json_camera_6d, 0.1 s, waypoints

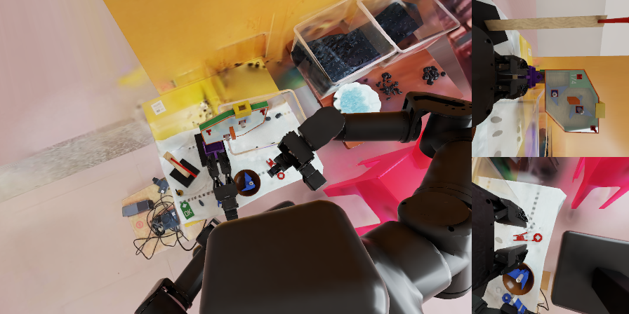R 171 41 867, 0 27 96, -80 58 -17, 47. L -73 -1 833, -27 -94 20, 96 -26 8, 9. Camera 900, 1 -27 -96
{"right": {"position": [0.171, 0.041, 0.867], "rotation": [0.606, 0.767, -0.213, -0.796, 0.583, -0.165], "gripper": 0.047}, "left": {"position": [-0.073, -0.001, 0.833], "rotation": [0.024, -0.215, -0.976, 0.962, -0.262, 0.082], "gripper": 0.009}}

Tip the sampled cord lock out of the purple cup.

{"right": {"position": [0.171, 0.040, 0.867], "rotation": [0.607, 0.766, -0.212, -0.795, 0.584, -0.166], "gripper": 0.049}, "left": {"position": [-0.074, -0.004, 0.842], "rotation": [0.026, -0.216, -0.976, 0.962, -0.262, 0.084], "gripper": 0.000}}
